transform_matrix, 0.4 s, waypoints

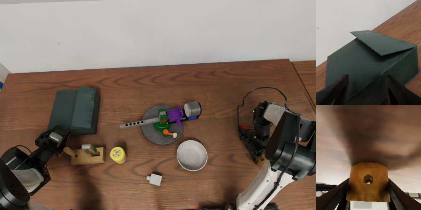R 207 -438 25, -55 -18 -82, 31 -95 0, 44. L 352 374 105, 90 -39 -19, -44 -79 -43, 51. Camera 55 -3 819, 48 -3 -88, -6 -100 -1
right matrix: 0.778 0.312 -0.545 0.207 0.255 -0.950 -0.179 -0.438 -0.574 0.000 -0.819 0.025; gripper: 0.044
left matrix: -0.013 -0.436 0.900 0.352 -0.469 -0.792 -0.391 0.374 0.883 -0.427 -0.194 0.105; gripper: 0.051

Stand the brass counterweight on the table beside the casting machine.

right matrix: 0.779 0.318 -0.541 0.207 0.266 -0.948 -0.175 -0.431 -0.568 -0.008 -0.823 0.056; gripper: 0.032
left matrix: -0.003 -0.436 0.900 0.348 -0.464 -0.797 -0.387 0.395 0.886 -0.419 -0.200 0.124; gripper: 0.052
